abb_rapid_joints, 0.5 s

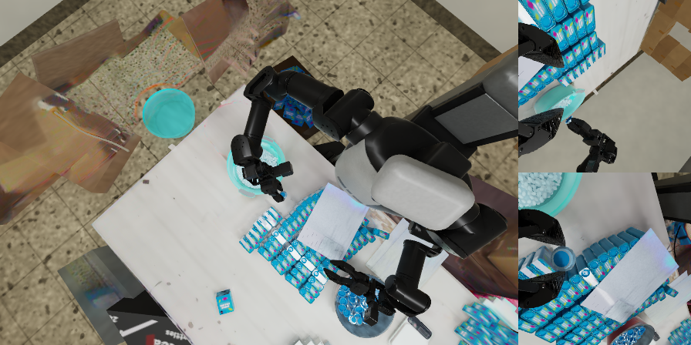R joints 1 -62 17 -116 8 -31 73, 263 -168 229, -13 58 -81, 59 70 41, 40. L joints 11 16 23 -115 14 61 -86, 336 184 260, 30 -94 -17, -64 -33 69, 62. Camera 361 -219 1190, -10 -10 -99, -72 69 0
T_ROB_R: MoveAbsJ [0.7,-61.8,16.9,-116.3,8.4,-31.3,72.6], vmax, fine, tool0;
T_ROB_R: g_MoveTo 39.8;
T_ROB_L: MoveAbsJ [11.2,16.3,23.4,-115.4,13.6,61.2,-86.4], vmax, fine, tool0;
T_ROB_L: g_MoveTo 61.8;

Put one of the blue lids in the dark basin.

T_ROB_R: MoveAbsJ [0.9,-45.7,17.5,-114.8,-8.0,-20.5,63.3], vmax, fine, tool0;
T_ROB_R: g_MoveTo 29.9;
T_ROB_L: MoveAbsJ [2.1,11.1,4.3,-103.0,27.7,64.2,-87.3], vmax, fine, tool0;
T_ROB_L: g_MoveTo 61.9;
